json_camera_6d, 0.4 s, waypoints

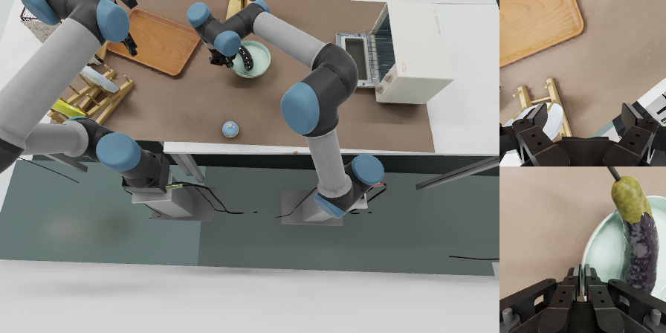R -86 -438 1121, 28 19 94, 90 -39 -19, 4. L -404 -393 853, -3 30 95, 71 68 -19, 85. Camera 1004, 1 -29 -96
{"right": {"position": [-0.086, -0.438, 1.121], "rotation": [-0.335, -0.900, 0.278, 0.899, -0.393, -0.192], "gripper": 0.004}, "left": {"position": [-0.404, -0.393, 0.853], "rotation": [0.705, -0.670, 0.235, 0.709, 0.678, -0.192], "gripper": 0.085}}

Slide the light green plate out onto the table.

{"right": {"position": [-0.087, -0.431, 1.145], "rotation": [-0.336, -0.900, 0.278, 0.899, -0.394, -0.192], "gripper": 0.000}, "left": {"position": [-0.404, -0.392, 0.853], "rotation": [0.705, -0.670, 0.235, 0.709, 0.678, -0.192], "gripper": 0.085}}
